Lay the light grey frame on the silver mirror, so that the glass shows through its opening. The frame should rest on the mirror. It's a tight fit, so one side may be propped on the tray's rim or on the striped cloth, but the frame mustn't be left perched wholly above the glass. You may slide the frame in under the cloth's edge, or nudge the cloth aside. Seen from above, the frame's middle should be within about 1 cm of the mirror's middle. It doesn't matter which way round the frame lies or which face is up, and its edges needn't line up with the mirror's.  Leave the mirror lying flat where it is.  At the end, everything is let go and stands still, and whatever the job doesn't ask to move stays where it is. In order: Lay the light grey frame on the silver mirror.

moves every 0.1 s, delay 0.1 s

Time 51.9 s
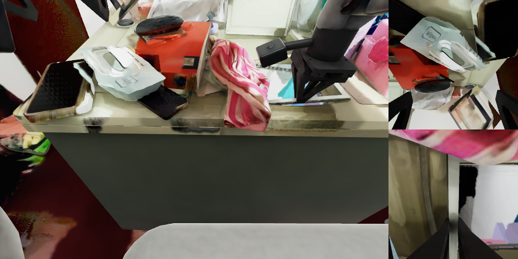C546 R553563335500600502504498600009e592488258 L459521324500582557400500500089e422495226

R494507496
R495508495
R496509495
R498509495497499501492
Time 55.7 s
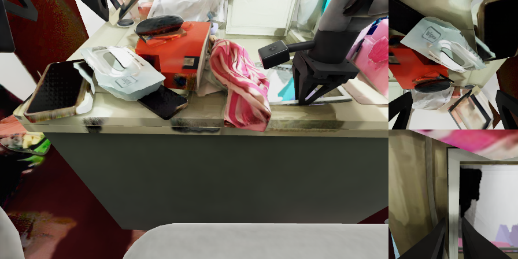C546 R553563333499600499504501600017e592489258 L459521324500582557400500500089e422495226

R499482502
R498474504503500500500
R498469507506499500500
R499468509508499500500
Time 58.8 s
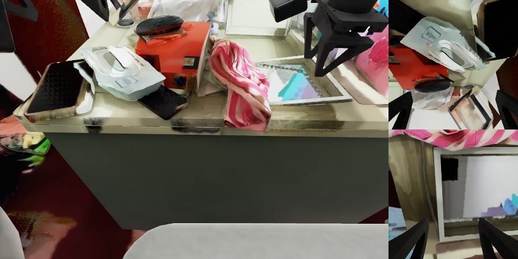C546 R553545337499599512504488599054e591486251 L459521324500582557400500500089e422495226

done
